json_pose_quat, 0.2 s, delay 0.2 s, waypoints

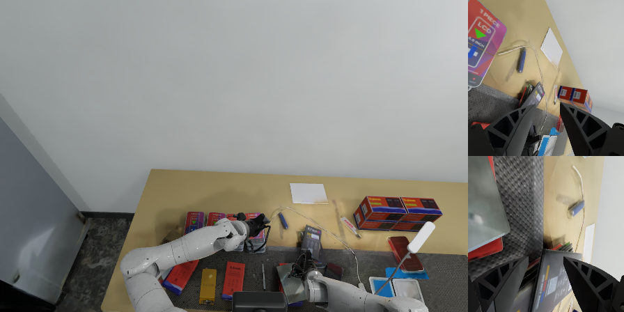R 412 -294 52, 80 0 -60, 60 0 80, 44. L 462 -83 270, 49 -66 -57, 34 -46 82, 39. Camera -74 69 1292, 68 0 -74, 3 -100 2
{"right": {"position": [0.412, -0.294, 0.052], "rotation": [0.315, 0.632, 0.634, 0.315], "gripper": 0.044}, "left": {"position": [0.462, -0.083, 0.270], "rotation": [0.441, 0.840, 0.278, 0.146], "gripper": 0.039}}

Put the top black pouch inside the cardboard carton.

{"right": {"position": [0.418, -0.294, 0.048], "gripper": 0.039}, "left": {"rotation": [0.439, 0.842, 0.278, 0.145], "gripper": 0.040}}
